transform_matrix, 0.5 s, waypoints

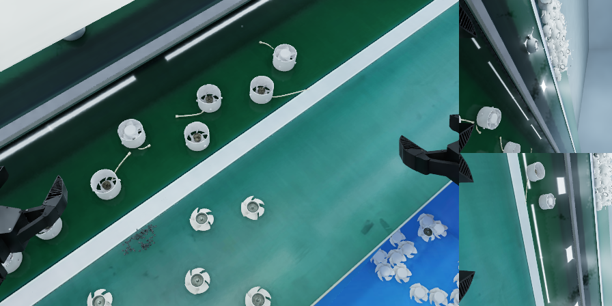R 478 -320 140, 78 25 -57, 31 -95 1, 94. L 470 335 116, 92 -26 -29, -27 -96 3, 94. Camera 148 37 768, 45 -4 -89, -9 -100 0
right matrix: 0.541 0.312 0.781 0.478 0.185 -0.950 0.252 -0.320 0.820 0.008 -0.572 0.140; gripper: 0.094
left matrix: 0.289 -0.266 0.920 0.470 -0.052 -0.963 -0.263 0.335 0.956 0.029 -0.292 0.116; gripper: 0.094

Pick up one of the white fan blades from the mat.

right matrix: 0.527 0.439 0.728 0.462 0.264 -0.898 0.351 -0.251 0.808 0.007 -0.590 0.124; gripper: 0.079
